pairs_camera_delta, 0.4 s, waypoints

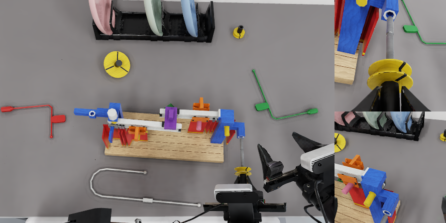R 230 66 623, -36 -61 70, 93 -25 27, 85. L 178 163 713, 20 -55 81, 95 -8 -30, 16. Camera 853, 4 -42 -91

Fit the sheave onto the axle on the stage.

R: position x=+0 y=+0 z=+0 rotation rx=+0.0 ry=-0.1 rz=+0.2 grip=+1 | L: position x=+0 y=-6 z=+2 rotation rx=+0.2 ry=-0.4 rz=+0.1 grip=-16
